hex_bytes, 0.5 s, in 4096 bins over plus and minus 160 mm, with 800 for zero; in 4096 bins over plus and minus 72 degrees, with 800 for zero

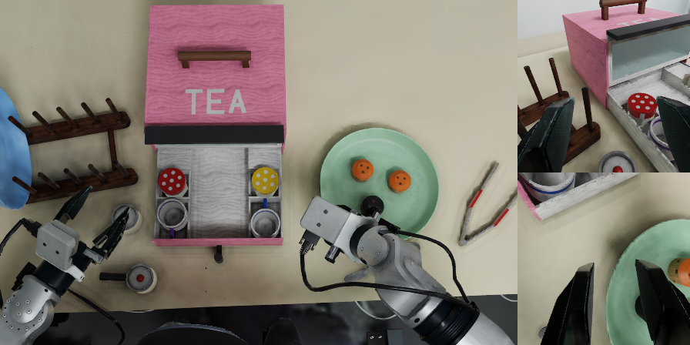R 107 857 167, -32 83 46, 48 -27 83, 29. L -216 800 180, 50 18 85, 86 1 -51, 58. Camera 930, 0 96 27, 100 0 0

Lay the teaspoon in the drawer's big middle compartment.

5367586C497464F512AB6800800800800800800514
